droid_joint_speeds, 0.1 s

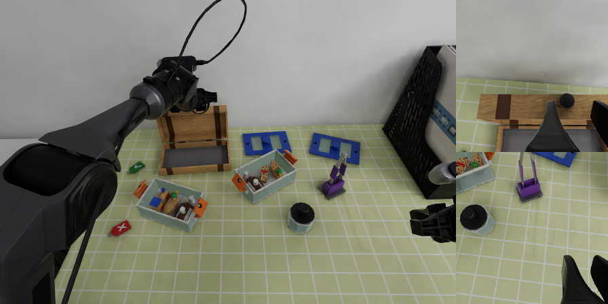R joints 5 50 -32 1 41 -1, 225 -279 164, 57 5 -82, 9 -100 0, 21. L joints -21 125 -108 24 41 -37, 561 155 156, 67 5 -74, 7 -100 -1, 36. Camera 13 42 567, 67 2 -74, 0 -100 -3

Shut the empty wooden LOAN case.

[0.00, 0.00, 0.00, 0.00, 0.00, 0.00, 0.79, 0.01, 0.08, -0.03, 0.01, -0.05, -0.02, 0.62]
